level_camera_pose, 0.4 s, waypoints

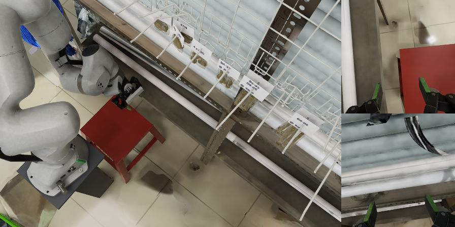R 542 761 -65, 52 55 65, 77 2 -64, 88. L -157 1319 486, 37 90 -24, -63 5 -78, 70. Camera 1443, 0 95 31, 100 0 0
R635690234552555565577502436088 L461830372537590476437505422070

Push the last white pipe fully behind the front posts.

L461830372537590476438505422070
